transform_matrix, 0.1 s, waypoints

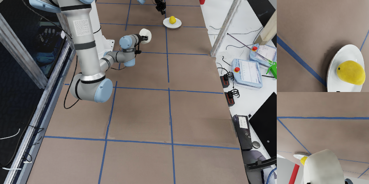R 383 -38 172, 32 82 -48, -94 25 -22, 57. L 579 501 67, 44 -47 -77, 53 -56 64, 29. Camera 406 -1126 986, -3 57 -82, 100 5 -1
right matrix: 0.058 -0.945 0.323 0.383 -0.522 0.247 0.816 -0.038 -0.851 -0.216 -0.479 0.172; gripper: 0.057
left matrix: 0.725 0.527 0.443 0.579 0.688 -0.556 -0.465 0.501 0.002 0.643 -0.766 0.067; gripper: 0.029

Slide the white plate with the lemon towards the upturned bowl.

right matrix: 0.404 -0.850 0.338 0.380 -0.601 0.032 0.799 -0.039 -0.690 -0.526 -0.498 0.145; gripper: 0.018
left matrix: 0.732 0.522 0.439 0.579 0.682 -0.559 -0.472 0.502 -0.001 0.645 -0.764 0.066; gripper: 0.030
